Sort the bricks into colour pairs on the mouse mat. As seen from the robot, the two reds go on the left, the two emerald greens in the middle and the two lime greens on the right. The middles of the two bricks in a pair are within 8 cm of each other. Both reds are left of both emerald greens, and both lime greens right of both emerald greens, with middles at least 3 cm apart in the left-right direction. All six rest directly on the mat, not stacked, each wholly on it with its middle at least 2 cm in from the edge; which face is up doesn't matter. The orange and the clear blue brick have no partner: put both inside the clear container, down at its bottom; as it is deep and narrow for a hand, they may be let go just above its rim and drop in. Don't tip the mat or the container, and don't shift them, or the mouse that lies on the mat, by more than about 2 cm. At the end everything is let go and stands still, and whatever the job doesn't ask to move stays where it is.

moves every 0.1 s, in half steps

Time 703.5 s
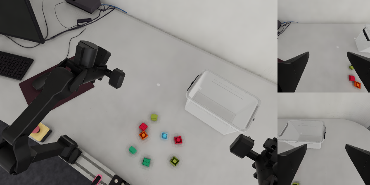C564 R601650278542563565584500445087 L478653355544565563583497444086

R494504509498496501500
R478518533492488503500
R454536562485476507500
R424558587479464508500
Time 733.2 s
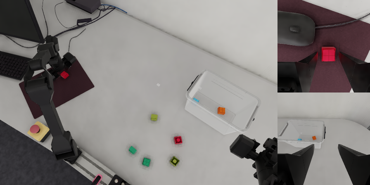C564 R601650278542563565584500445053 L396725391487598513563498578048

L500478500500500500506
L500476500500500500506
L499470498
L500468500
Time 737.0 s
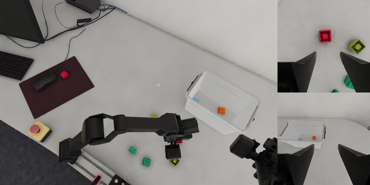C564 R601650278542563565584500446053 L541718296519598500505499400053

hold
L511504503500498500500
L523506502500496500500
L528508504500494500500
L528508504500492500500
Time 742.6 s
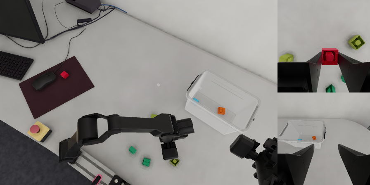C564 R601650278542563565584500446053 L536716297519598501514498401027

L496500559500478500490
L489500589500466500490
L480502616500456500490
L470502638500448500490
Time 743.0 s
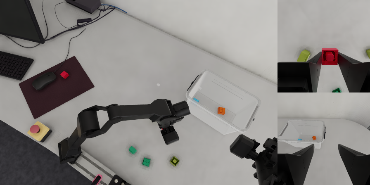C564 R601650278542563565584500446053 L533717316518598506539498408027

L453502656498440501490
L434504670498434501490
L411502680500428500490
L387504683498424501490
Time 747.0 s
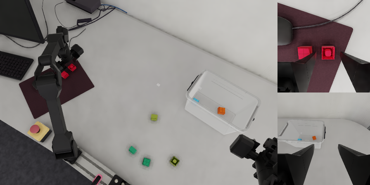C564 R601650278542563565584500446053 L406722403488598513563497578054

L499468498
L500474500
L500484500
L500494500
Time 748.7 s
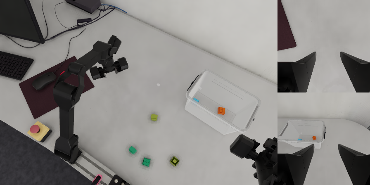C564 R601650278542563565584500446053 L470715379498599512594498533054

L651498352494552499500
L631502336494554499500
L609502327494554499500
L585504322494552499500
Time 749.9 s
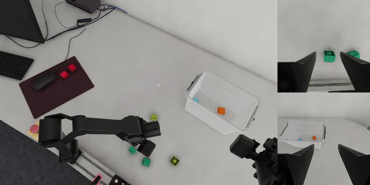C564 R601650278542563565584500446053 L497718291503600500582497442054

L481506451498518501500
L488504472498510501500
L495502489
hold
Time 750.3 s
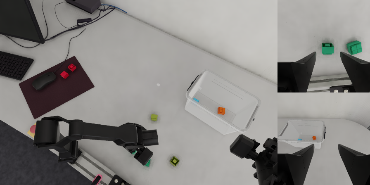C564 R601650278542563565584500446053 L495719286503600499578497437054

hold
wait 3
L500512500
L502524499
L500530500
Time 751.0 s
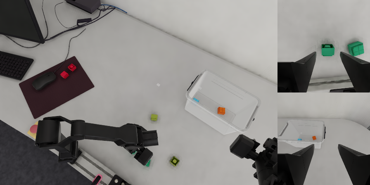C564 R601650278542563565584500446053 L496722286503600499578497437054

L502530499
L502530499
L502528499
L500526500
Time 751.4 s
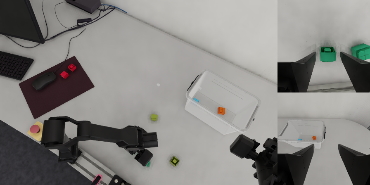C564 R601650278542563565584500446053 L496728286503600499578497437054

L500520500
L499510498500500500460
L500502500500500500460
L498500501500500500474
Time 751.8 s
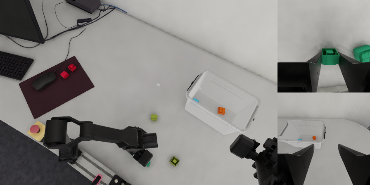C564 R601650278542563565584500446053 L496729286503600499578497437028

L500500500500500500487
L500500500500500500487
L500500500500500500487
L500488500
L499476498
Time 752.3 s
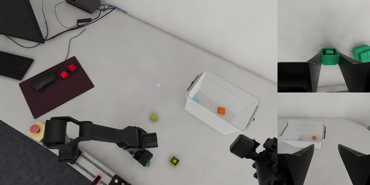C564 R601650278542563565584500446053 L496728286503600499578497437027

L499470498
L497470499
L498470501
L501468502
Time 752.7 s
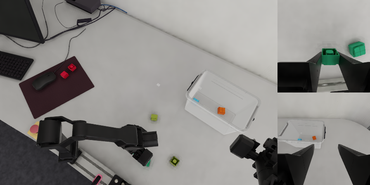C564 R601650278542563565584500446053 L496722286503600499578497437027

L500474500
L500486500
hold
hold
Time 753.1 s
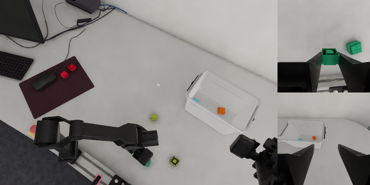C564 R601650278542563565584500446053 L496719286503600499578497437027

hold
L503498505
L506498517500494500490
L510496536500486500490
L510496555500480500490
L510496574500474500490
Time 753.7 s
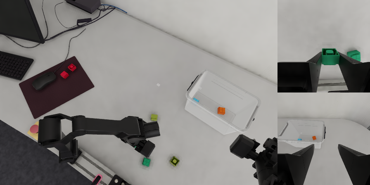C564 R601650278542563565584500446053 L498719294503600500584497446027

L510494592500468500490
L504494608500462500490
L491494623500458500490
L479496638501454502490
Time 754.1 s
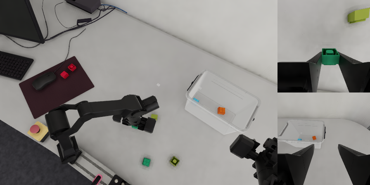C564 R601650278542563565584500446053 L498718317503600500596497471027

L464496647501452502490
L446496651500450500490
L426496654500448500490
L405498651498448501490
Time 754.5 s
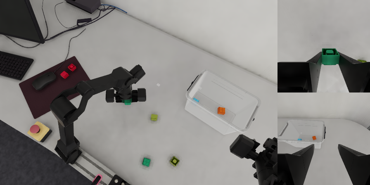C564 R601650278542563565584500446053 L486717347503600501600497507027

L386500643500448500490
L370502632500448500490
L356504617500448500490
L348504601500450500490
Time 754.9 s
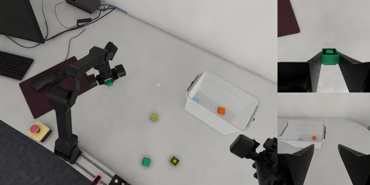C564 R601650278542563565584500446053 L460718373502600502591497542027

L346506581500454500490
L347506564500456500490
L354506548498460501490
L366506534498466501490
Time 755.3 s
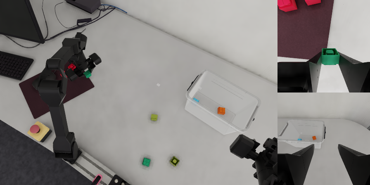C564 R601650278542563565584500446053 L430719385501600502574498567027

L383506521500470500490
L406504511500476500490
L430504505500482500490
L459502502500490500490
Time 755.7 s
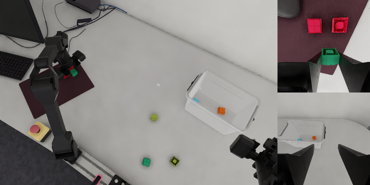C564 R601650278542563565584500446053 L413720387501600502563498578027

L486502500
hold
hold
hold
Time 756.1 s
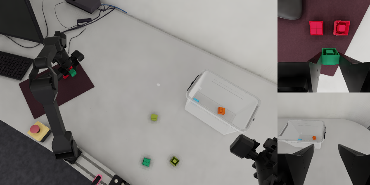C564 R601650278542563565584500446053 L412720388501600503562498578027

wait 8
L500512500
L498526501
L498532501
L500530500
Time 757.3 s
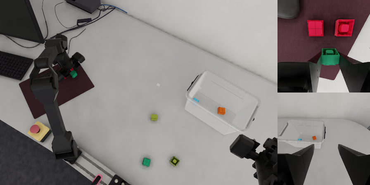C564 R601650278542563565584500446053 L412724388501600502562498578027

L500528500
L500522500
L500512500500500500522
L500504500500500500522
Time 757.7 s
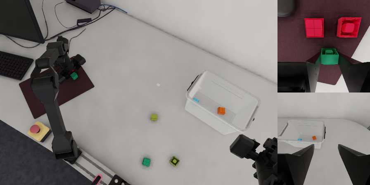C564 R601650278542563565584500446053 L412728388501600502562498578041

L500500500500500500517
L498496501
L498486501
L500474500
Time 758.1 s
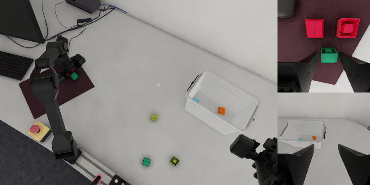C564 R601650278542563565584500446053 L412727388501600502562498578048

L500478500
L500478500500500500506
L500474500500500500506
L502468499
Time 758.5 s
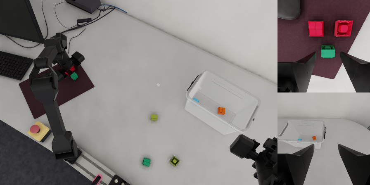C564 R601650278542563565584500446053 L412722388501600502562498578054

L502468499
L500474500
L500484500
L500494500
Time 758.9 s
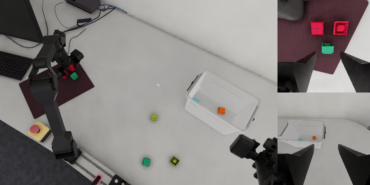C564 R601650278542563565584500446053 L412718388501600502562498578054

hold
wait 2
L506500499500502500500
L524500501500510500500
L550498502501520502500
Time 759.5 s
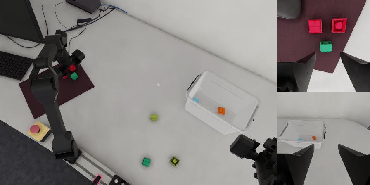C564 R601650278542563565584500446053 L415718388501600502566498575054

L578498501503532501500
L603498495503542501500
L622498488504550500500
L638498476504558500500
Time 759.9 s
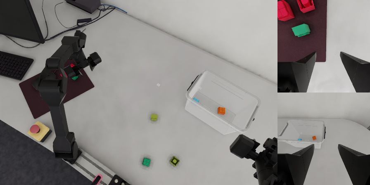C564 R601650278542563565584500446053 L436717386502600504585497552054

L653500462504564500500
L662500447504570500500
L665500428504576500500
L664500408504580500500
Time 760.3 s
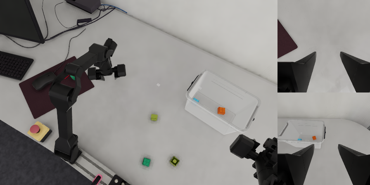C564 R601650278542563565584500446053 L468717374505600506600495504054

L660500389506584499500
L650502374506586499500
L638502358505586497500
L622502347505586497500
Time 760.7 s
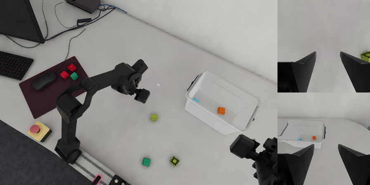C564 R601650278542563565584500446053 L497717348510599505584494446054

L602502338505586497500
L580504333507584496500
L559506334507582496500
L544504339505578497500
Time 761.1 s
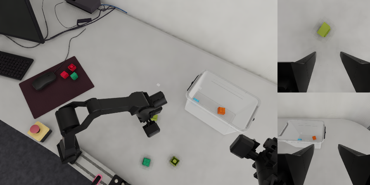C564 R601650278542563565584500446053 L512718315515599502540496408054

L527504347505574497500
L511504359504568495500
L501504372504562495500
L493504389502554496500
